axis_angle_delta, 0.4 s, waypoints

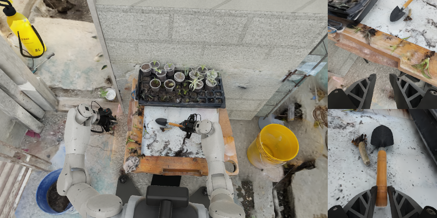R 545 -85 27, 34 59 -73, 94 -18 29, 17. L 504 309 136, 25 -50 -83, -89 -45 0, 22. Camera -12 15 1296, 47 1 -88, 5 -100 2

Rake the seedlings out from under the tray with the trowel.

right position: -2.9 -7.0 0.0; rotation: 0.01 0.04 -1.00 24.3; gripper: 0.0
left position: 0.0 0.0 0.0; rotation: 0.72 0.58 0.38 0.1; gripper: 2.2
